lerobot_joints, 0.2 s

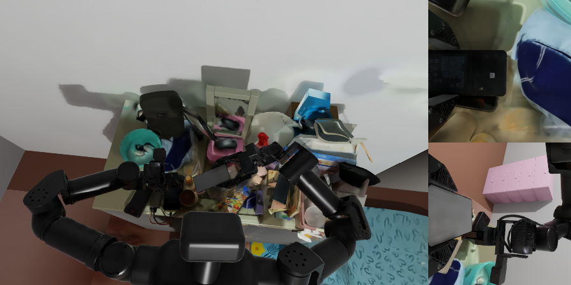R joints -51 -53 43 -121 -48 31 68, 315 -2 238, -34 84 -42, 93 37 -1, 68. L joints 93 107 76 -132 157 18 68, 301 200 23, 2 -11 -99, 17 -98 11, 67. Camera 35 -7 1129, 43 3 -90, 10 -99 2
{"right_j1.pos": -50.5, "right_j2.pos": -52.7, "right_j3.pos": 42.9, "right_j4.pos": -121.5, "right_j5.pos": -48.2, "right_j6.pos": 30.7, "right_j7.pos": 68.2, "right_grip.pos": 66, "left_j1.pos": 92.9, "left_j2.pos": 106.5, "left_j3.pos": 76.1, "left_j4.pos": -131.5, "left_j5.pos": 157.1, "left_j6.pos": 18.0, "left_j7.pos": 68.3, "left_grip.pos": 65}

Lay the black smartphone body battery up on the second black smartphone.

{"right_j1.pos": -50.5, "right_j2.pos": -52.7, "right_j3.pos": 42.9, "right_j4.pos": -121.5, "right_j5.pos": -48.2, "right_j6.pos": 30.7, "right_j7.pos": 68.2, "right_grip.pos": 50, "left_j1.pos": 92.9, "left_j2.pos": 106.5, "left_j3.pos": 76.1, "left_j4.pos": -131.5, "left_j5.pos": 157.1, "left_j6.pos": 18.0, "left_j7.pos": 68.3, "left_grip.pos": 53}
